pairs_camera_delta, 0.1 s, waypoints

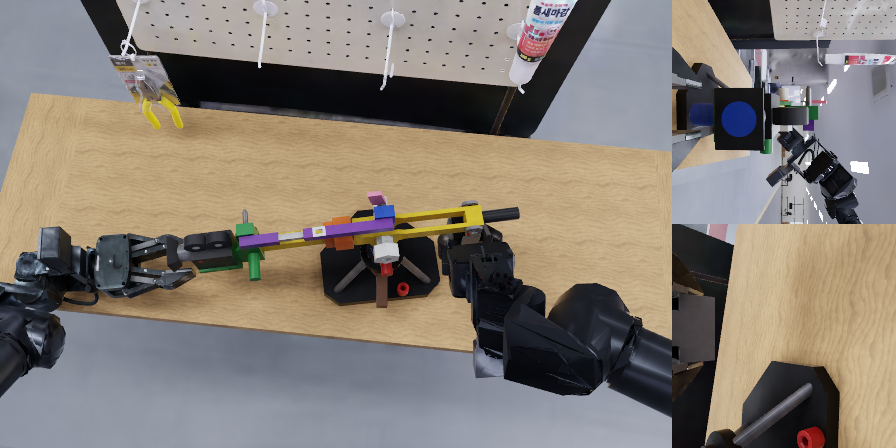R 188 18 974, -1 -42 91, -99 10 4, 46. L -219 53 980, 100 -9 -2, 7 93 -35, 33. Camera 1164, 0 -36 -93

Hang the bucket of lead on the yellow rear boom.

R: position x=-1 y=+3 z=+2 rotation rx=-0.6 ry=+0.1 rz=-0.2 grip=+12 | L: position x=+0 y=+0 z=+0 rotation rx=-0.4 ry=+0.0 rz=-0.2 grip=+1
